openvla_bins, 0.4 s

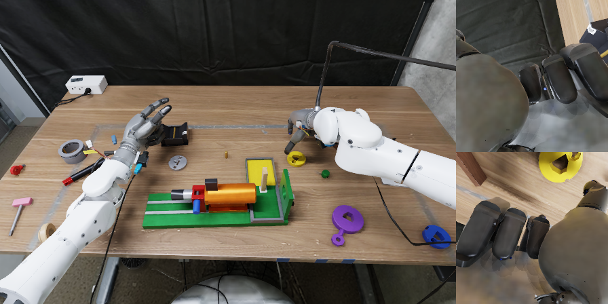R 200 -27 807, 2 68 73, -29 71 -65, 75, tips -67 -125 229, -66 -214 228, -27 -140 130, -8 -146 122, 9 -152 116. L -164 -122 742, 91 -40 8, -22 -33 92, 96, tips -74 119 217, -79 233 214, -28 152 127, -9 158 118, 9 162 111. Camera 642, -2 -67 -74

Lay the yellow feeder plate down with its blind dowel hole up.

129 136 121 128 132 131 198 128 128 128 128 128 128 128 128 128 128 128 128 128 128 128 128 128 128 128 128 128 255 128 128 128 128 128 128 128 128 128 128 128 128 128 128 128
